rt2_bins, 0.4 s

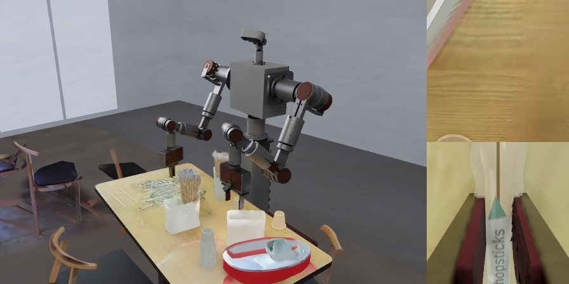R 429 -219 14, 1 0 -100, -94 -33 -1, 10. L 472 432 152, 0 1 -100, 1 -100 -1, 84. Camera 1325 1547 933, -52 -78 -34, -83 56 0

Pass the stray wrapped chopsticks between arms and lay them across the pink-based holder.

0 129 142 157 135 129 119 255 135 109 155 120 108 76 3
